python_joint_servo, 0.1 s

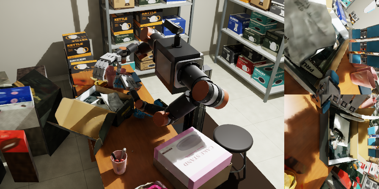R joints 119 -43 43 107 -41 0 -86, 393 -313 251, 5 15 -99, -98 -17 -7, 126, tips -101 -38 149, -153 -186 136, -125 -205 133, -97 -224 130. L joints -122 -113 -23 45 -156 -34 -23, 327 -170 176, 39 -29 -87, 48 -75 46, 45, tips -101 63 137, -104 123 138, -75 135 135, -47 148 130. Camera 786 1472 1305, -28 -78 -56, -94 34 0
right.servo_j([2.077, -0.749, 0.751, 1.862, -0.719, -0.002, -1.505])
right.gripper.move(0.126)
right.move_thumb(-0.101, -0.038, 0.149)
right.move_index(-0.153, -0.186, 0.136)
right.move_middle(-0.125, -0.205, 0.133)
right.move_ring(-0.097, -0.224, 0.130)
left.servo_j([-2.137, -1.966, -0.408, 0.786, -2.716, -0.595, -0.396])
left.gripper.move(0.045)
left.move_thumb(-0.101, 0.063, 0.137)
left.move_index(-0.104, 0.123, 0.138)
left.move_middle(-0.075, 0.135, 0.135)
left.move_ring(-0.047, 0.148, 0.130)

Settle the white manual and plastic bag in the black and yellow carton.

right.gripper.move(0.128)
right.move_thumb(-0.102, -0.037, 0.149)
right.move_index(-0.152, -0.186, 0.136)
right.move_middle(-0.124, -0.205, 0.133)
left.servo_j([-2.192, -1.966, -0.325, 0.802, -2.862, -0.564, -0.343])
left.gripper.move(0.050)
left.move_index(-0.104, 0.124, 0.139)
left.move_middle(-0.075, 0.136, 0.136)
left.move_ring(-0.047, 0.149, 0.131)
